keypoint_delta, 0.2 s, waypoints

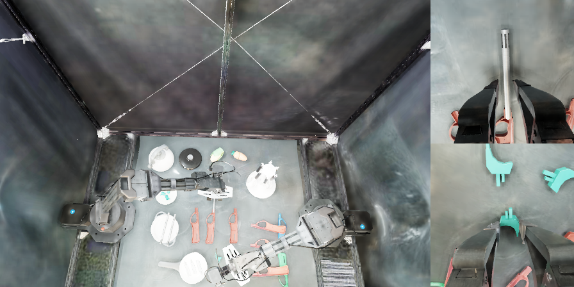R 120 1247 29, 0 100 1, -46 -1 89, 21. L 33 1247 305, -1 100 0, 100 1 -8, 17. Camera 1264, 3 91 42, 100 -3 0

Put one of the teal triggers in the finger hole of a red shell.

R494472507495499506505500487 L493474501506499498498499499
